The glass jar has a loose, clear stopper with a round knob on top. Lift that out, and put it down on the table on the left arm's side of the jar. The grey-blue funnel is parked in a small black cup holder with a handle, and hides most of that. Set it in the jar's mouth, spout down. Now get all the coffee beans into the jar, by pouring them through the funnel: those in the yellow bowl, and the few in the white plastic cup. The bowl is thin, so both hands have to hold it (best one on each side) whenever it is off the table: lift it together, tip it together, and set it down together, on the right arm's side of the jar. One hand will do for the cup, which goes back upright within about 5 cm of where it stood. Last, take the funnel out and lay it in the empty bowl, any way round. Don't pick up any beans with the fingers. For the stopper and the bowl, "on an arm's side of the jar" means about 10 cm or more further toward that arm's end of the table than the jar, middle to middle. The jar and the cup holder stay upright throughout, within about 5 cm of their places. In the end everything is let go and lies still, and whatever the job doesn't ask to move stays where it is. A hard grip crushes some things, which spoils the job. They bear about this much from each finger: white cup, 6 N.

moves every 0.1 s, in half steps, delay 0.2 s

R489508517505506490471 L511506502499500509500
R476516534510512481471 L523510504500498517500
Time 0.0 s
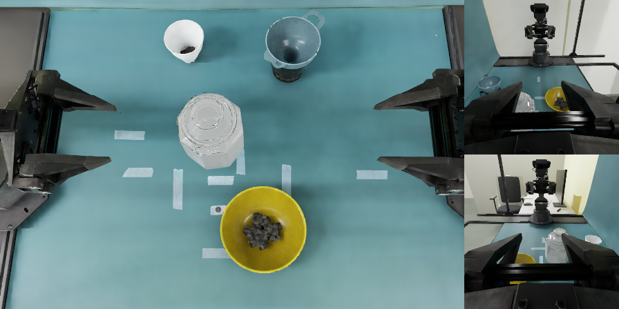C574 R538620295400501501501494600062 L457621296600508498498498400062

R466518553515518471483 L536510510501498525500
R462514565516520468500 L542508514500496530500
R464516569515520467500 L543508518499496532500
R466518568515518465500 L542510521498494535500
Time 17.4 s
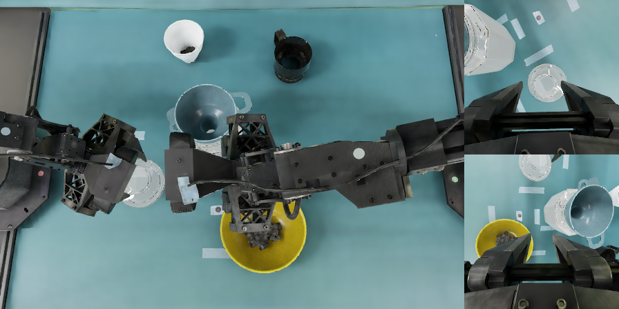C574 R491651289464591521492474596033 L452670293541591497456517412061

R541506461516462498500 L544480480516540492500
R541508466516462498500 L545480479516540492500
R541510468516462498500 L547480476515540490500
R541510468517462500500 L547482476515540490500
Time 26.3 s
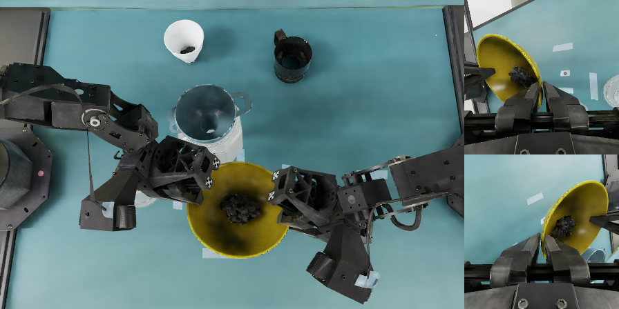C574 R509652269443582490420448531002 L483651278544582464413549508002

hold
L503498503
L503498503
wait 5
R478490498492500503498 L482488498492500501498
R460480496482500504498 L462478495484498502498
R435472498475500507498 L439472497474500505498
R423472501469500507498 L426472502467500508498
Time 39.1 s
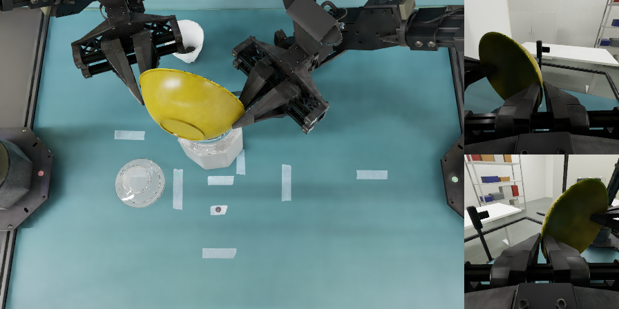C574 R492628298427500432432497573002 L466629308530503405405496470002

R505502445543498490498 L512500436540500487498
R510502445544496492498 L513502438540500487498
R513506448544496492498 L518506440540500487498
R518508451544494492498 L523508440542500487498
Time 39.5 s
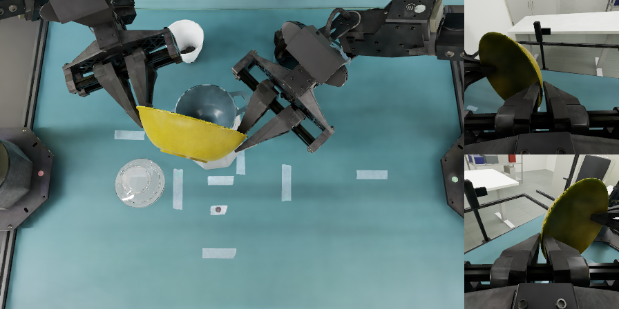C574 R493628289428524435430481569002 L467628299532528409405510470002

R524510455545494494498 L528510443541498489498
R528512455545492494498 L533512445541498489498
R537516461545492494498 L541516449541498491498
R544520462545490496498 L548520452543496490498
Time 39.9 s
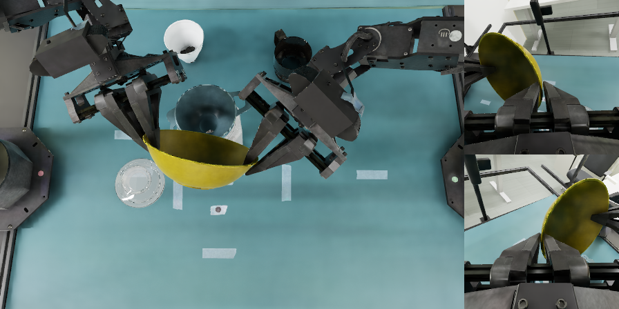C574 R496630283431543441428469562002 L470629292534547419406522473002

R555526469545490496498 L559526457544494492498
R561532473545490496498 L565530461544494492498
R566538478545488496498 L572536465544492492498
R571544480545488494498 L575546466545494494498
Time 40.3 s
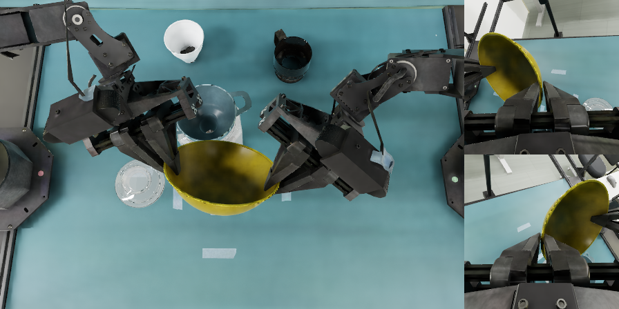C574 R505633276436562454423455546002 L478631284540567438409535478002

R549536488530492495498 L553536476530496495498
R545542488528492496498 L549544477528498496498
R550554490533492496498 L554556478533496496498
R545550488528492496498 L547550478529496498498
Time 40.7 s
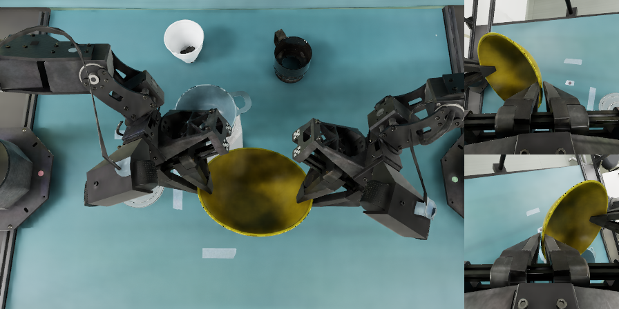C574 R515638274440572466420448531002 L488636279546577456411543483002

R540556487526492497498 L545558479527496498498
R541566491530492495498 L544570481531498497498
R541570489530492495498 L544576480531498497498
R534574489526492497498 L537580480529498498498
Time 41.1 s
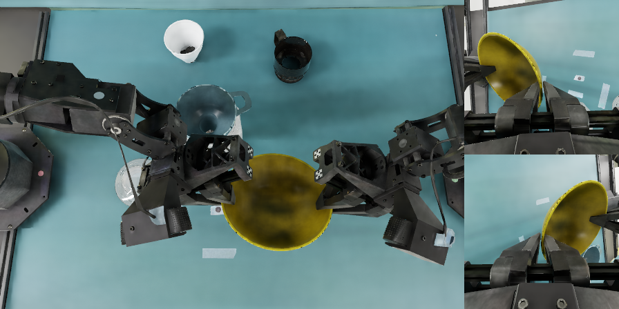C574 R523646272443578477418446519002 L496643277549583472413547487002

R530582493526492497498 L532586484527500498498
R528586494525492497498 L530590484525500497498
R518566496518492497498 L519568489518502497498
R509570497516492498498 L512572491516502498498
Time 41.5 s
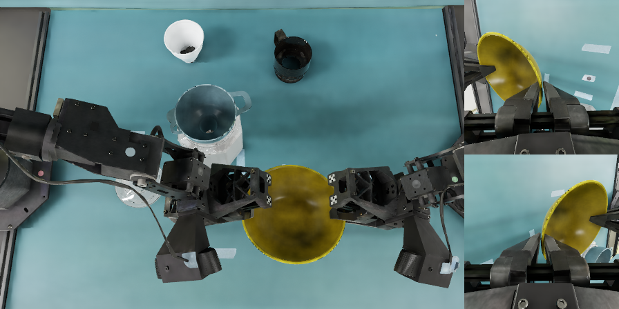C574 R530657271445582487417446509002 L502655274551585487414550491002

R508580497516494498498 L508582493516502498498
R509586497516494498498 L509590490516502498498
R506582498515492499498 L506586493515504499498
R502574499512492498498 L502576495512504498498
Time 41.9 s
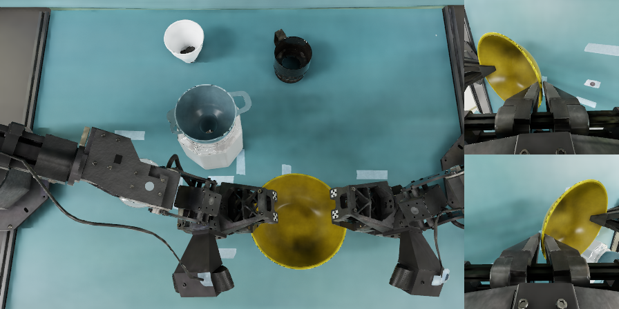C574 R532669270446584493416446504002 L505667273552585495414551494002

R499564498510492498498 L500568496510504498498
R501540497508492499498 L498544494506506500498
R501532497506492500498 L499536496506506500498
R501532497506492500498 L499534496506506500498
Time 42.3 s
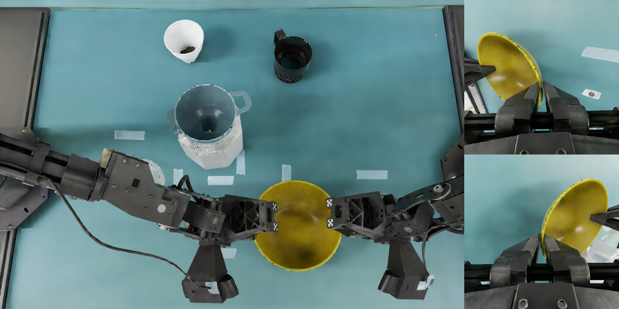C574 R533680270447585497415447501002 L505678273552585500415552496002

R501534497506492500498 L499536496506506498498
R501528497506492500498 L499532496506506498498
R501520497506492500498 L499526496504506500498
R501518497506492498498 L498524494504506500498
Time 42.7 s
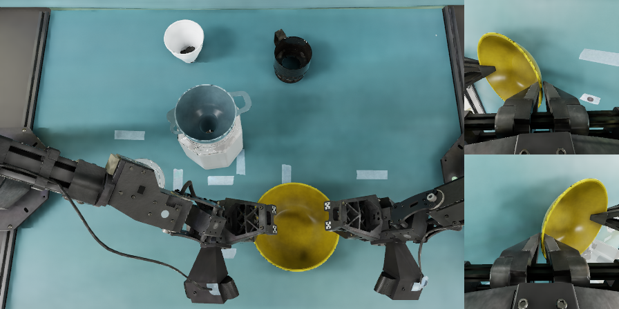C574 R533684271446584499416446501003 L505682273552585501415552497002

R501522497506492498498 L499524496504504500498
R501524497506492498498 L499526496506504498498
R501522497506492500498 L499524498506506498498
R502516499506492498498 L500518500504506499498
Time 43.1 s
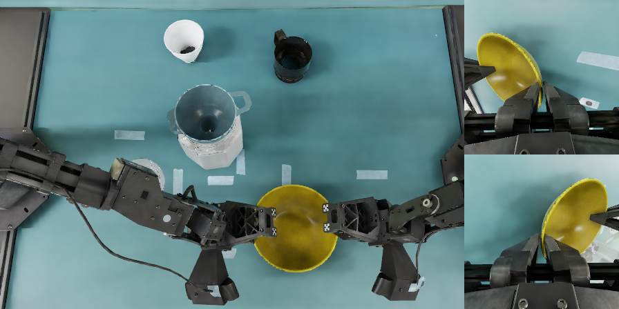C574 R532686270447585499415447500003 L505684272552585502415552497002

R502508499506492498498 L500512500504506499498
R503506501506494498498 L499510503504506499498
R503506501504494500498 L499508503504506500498
R501504502504494500498 L499506503504506500498
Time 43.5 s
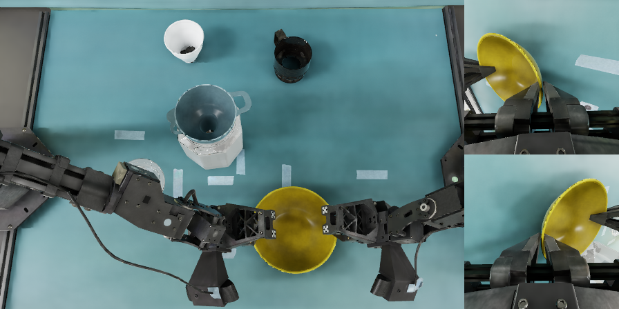C574 R533688270447585499415447499003 L505687272553585502415553497002

R503504501506494498498 L499506503504506499498
R503504501506494498498 L499506503504504499498
R503504501506496498498 L499508503504504500498
R501504502 L497506503
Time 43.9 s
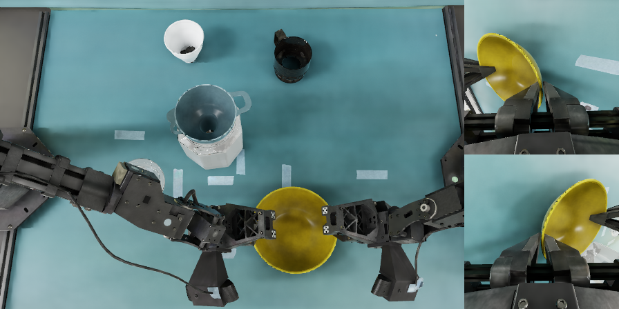C574 R533689270447585499415447498003 L505687272553585502415553497002

L497504499
L497504499
L497504499
L497504499
L497504499
L497504499
L497504499
L497504499
L497504499
R500504500504496499528 L497504499503504501528
R500504500502496499528 L497504499503504501528
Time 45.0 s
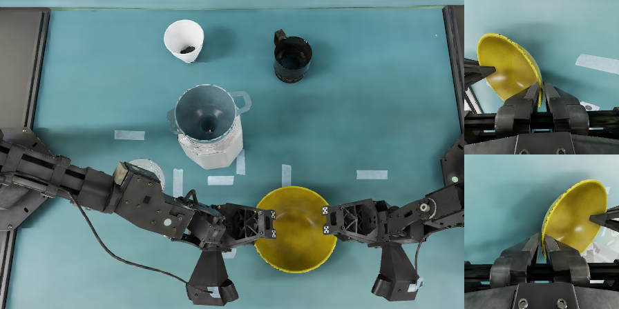C574 R533689270447585499415447498003 L505687272553585502415553498002

R504506500504496499520 L496506501503504501520
R509508501 L494506496
R510510503 L492506496
R509510501 L492508496
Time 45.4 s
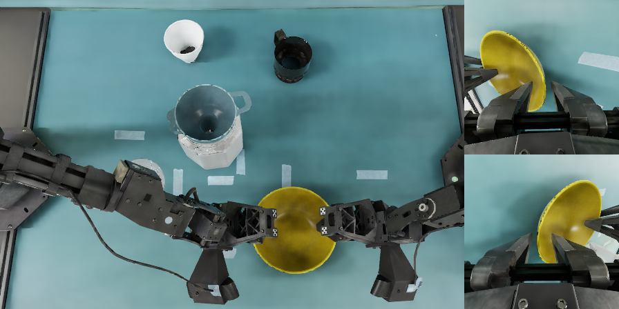C574 R531688270446584499416446496029 L506686272554584502416554499028

R509508501 L492508496
R511502502 L478482499
R513498500 L463456499
R510492498 L469422497499498498500
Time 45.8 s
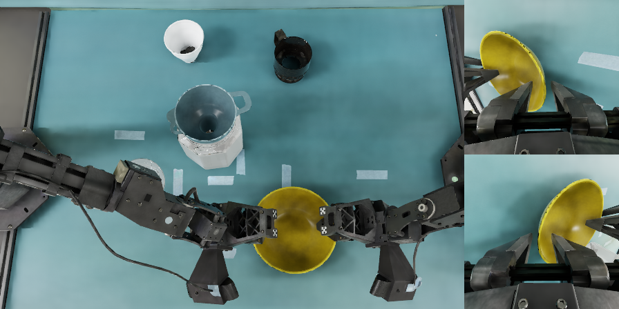C574 R532688270446584499416446496029 L505687273553585502415553500028

R508490497 L479402495
R506488498 L483400495500498496500
R506492498 L490428497
R508490497 L500424494
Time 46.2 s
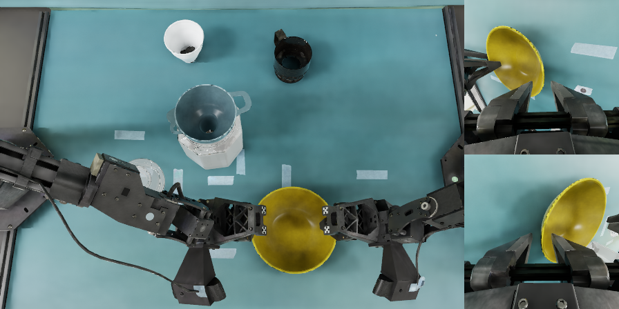C574 R533688271447585500415447496029 L500677273552586504414552500028

R509488497 L504412492
R509486497 L506396493500498494500
R508488497 L504420494500498494500
R508488497 L502420493
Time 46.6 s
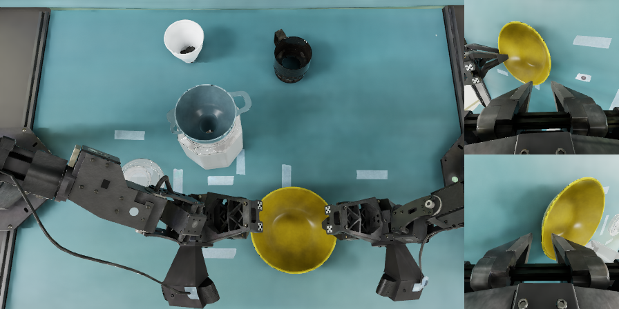C574 R534687271447585500415447496029 L499667274551586505414551500028

R510486498 L498410494
R509484497 L498394494496500495500
R509488495 L500418496496500495500
R509488497 L496426512497496497500
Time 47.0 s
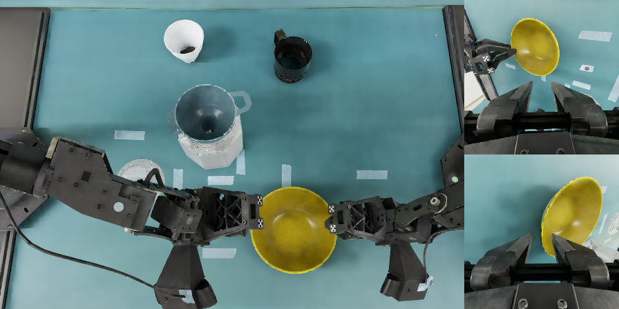C574 R535685271447585500415447496029 L499656274551586507414551500028

R512484498 L492422531496494500500
R512482498 L490410542496490500500
R514482497 L489422564494486500500
R514480497 L489436574494484502500
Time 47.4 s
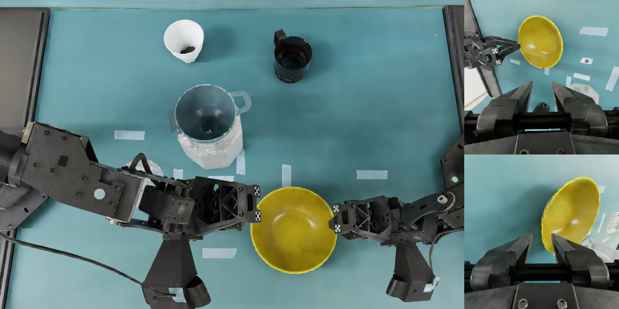C574 R536683271447585500415447496029 L497645276549587506413550498028

R514478497 L488448581493484505500
R510484498 L492460554496488500500
R512486498 L491470557496488500500
R514484497 L488478560494488502500
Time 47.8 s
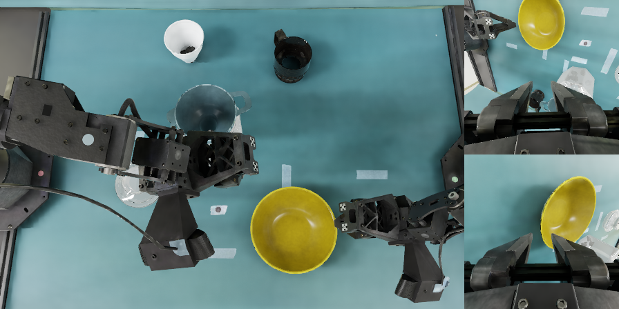C574 R538680271447585500415447496029 L495638288545589509412546489028

R514480497 L487478580493484505500
R510486498 L491478563494486502500
R510486498 L489482557496486500500
R513482500 L486486561494486500500
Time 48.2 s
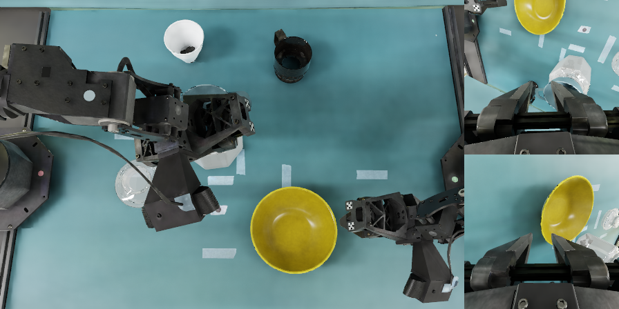C574 R540677271447585500415447496029 L493637297541591509411542483028

R515478499 L481488575492484503500
R510486498 L485490559494486502500
R511486496 L483494558496486501500
R512482498 L481498558494486502500
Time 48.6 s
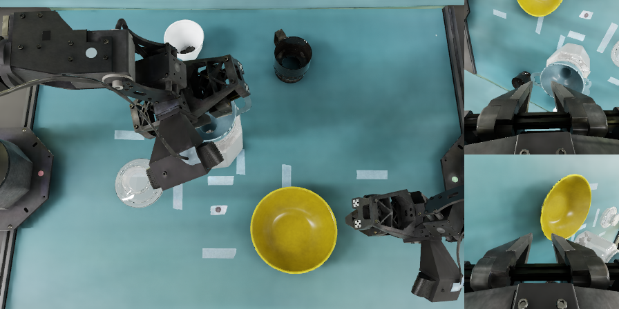C574 R542674271447585500415447496029 L490638310536593510411538473028

R514478497 L474502574492484503500
R510484498 L478502557494486502500
R508482497 L475506554494486502500
R510480498 L471510555492486503500
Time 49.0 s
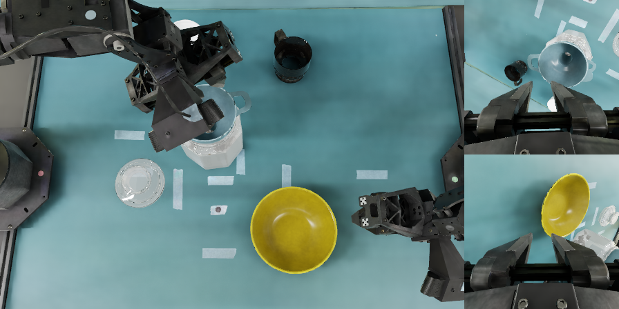C574 R544672271447585500415447496029 L487638321533594510413535465028

R510474498 L466514568491484505500
R507480495 L473508555493486505500
R504478494 L471514549492486503500
R506474493 L467522550491486503500
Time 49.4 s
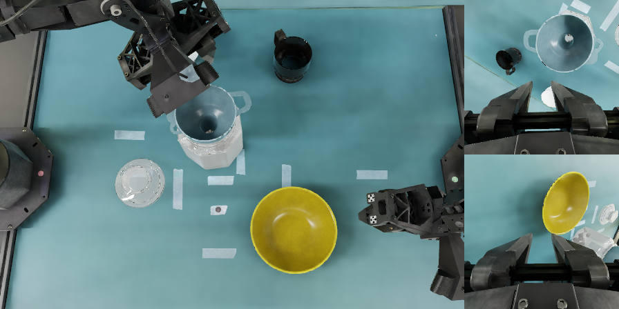C574 R546669272447585500415448496029 L483640330531595510415532458028

R507470495 L462528563489482504500
R502474493 L472520551492486503500
R502474495 L470526545492488503500
R504468494 L465534545491488503500
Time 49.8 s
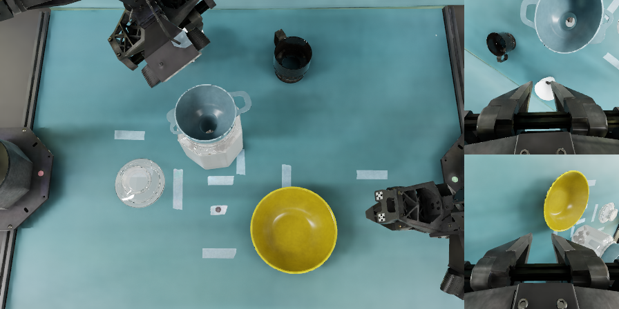C574 R548667273448585501415448496029 L477643341528596508420528448028

R507464495 L457540556489484504500
R502472495 L468530546491486503500
R502472495 L470536539491486503500
R504470494 L468548535490488502500
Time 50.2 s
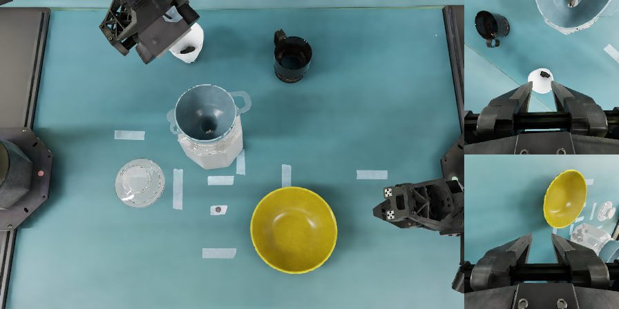C574 R550664273448585501415448496029 L471647348526596506423525442028

R506468493 L464554541490486502500
R502472493 L470542535492488501500
R500474494 L480540520494492500500
R500476494 L488542507
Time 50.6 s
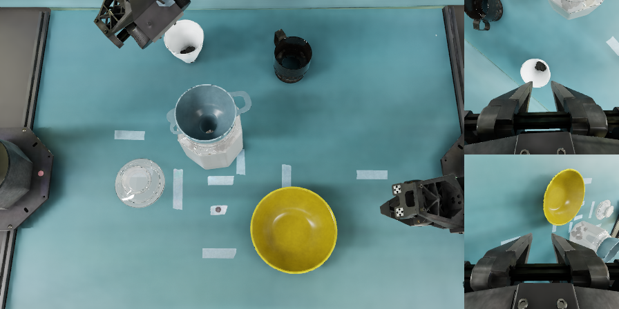C574 R552660273448585501415448496029 L465654356524597504428521434028

R500478494 L491542503
R500478494 L493538505498496501500
R497480492 L493532505
R497482492 L492526503
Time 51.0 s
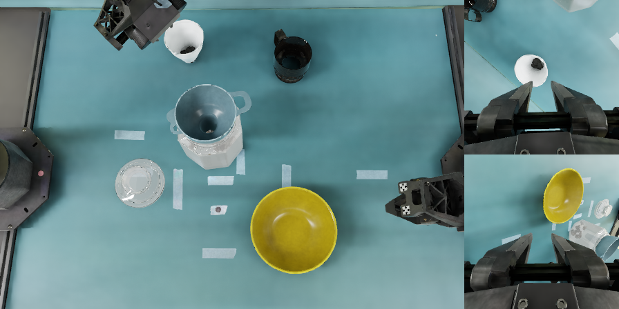C574 R553658274448585501415448496029 L463660358524597503429520432028

R495484493 L492524503496498501500
R495482493 L492524503
R496482495 L493524505
R495482493 L494524502496496501500
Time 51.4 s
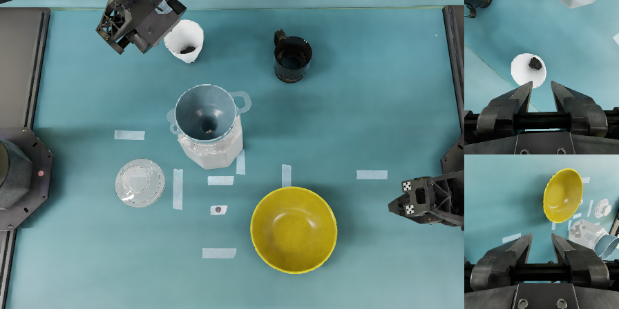C574 R554657274448585501415448496029 L462664358524597503430520432028

R495486493 L496516501
R495488491 L496510500
R493488492 L497508499
R493488494 L497508499
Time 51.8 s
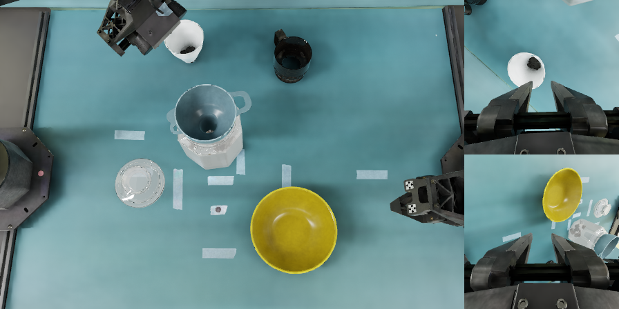C574 R554656274448585501415448496029 L461666359524597503430519431028

R493488494 L497506499
R496492495 L497506499
R497496497 L497504499
hold
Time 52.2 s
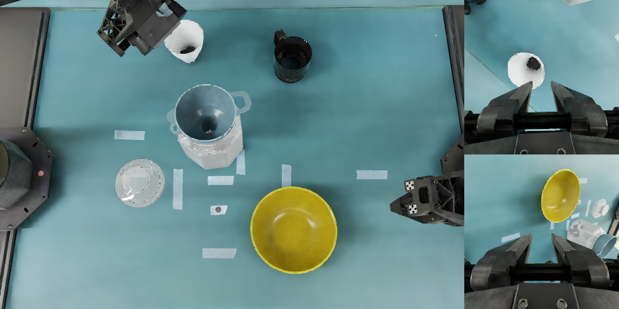C574 R554655273447585500415447496029 L461666359524597503430519431028

hold
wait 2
L503528503
L507546506
L509552507
